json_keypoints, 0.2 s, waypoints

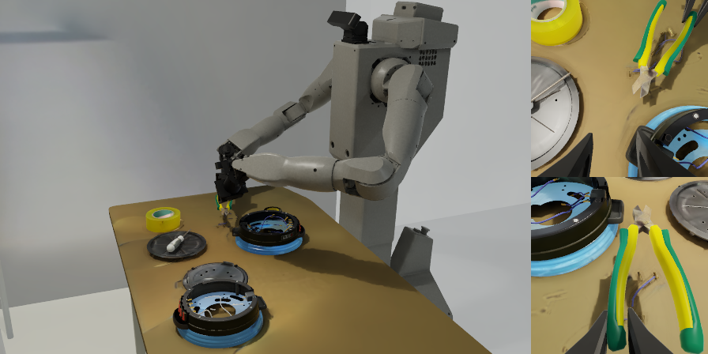R 514 -179 94, 18 82 -54, 98 -22 -1, 15. L 595 25 168, 12 -65 -75, -98 -18 0, 33. Camera 1059 1696 882, -33 -88 -34, -94 35 0
{"right": {"points": [492.3, -277.3, 158.8, 496.7, -174.6, 94.4, 531.0, -182.4, 94.0]}, "left": {"points": [580.5, 102.2, 258.1, 568.5, 19.8, 167.6, 621.0, 29.6, 167.5]}}

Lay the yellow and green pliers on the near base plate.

{"right": {"points": [525.4, -246.1, 166.9, 527.2, -143.3, 104.3, 547.0, -145.6, 104.2]}, "left": {"points": [588.2, 78.2, 261.7, 577.8, 0.1, 167.5, 629.4, 10.8, 167.7]}}
